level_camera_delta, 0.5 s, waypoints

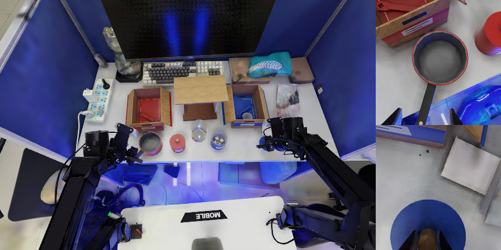R 336 765 288, -7 92 39, 98 0 19, 17. L -226 675 237, 23 82 52, 91 0 -41, 40. Camera 833, -1 90 44, 100 2 0

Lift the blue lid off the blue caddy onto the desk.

R511542502502501500484 L502498502502501500501
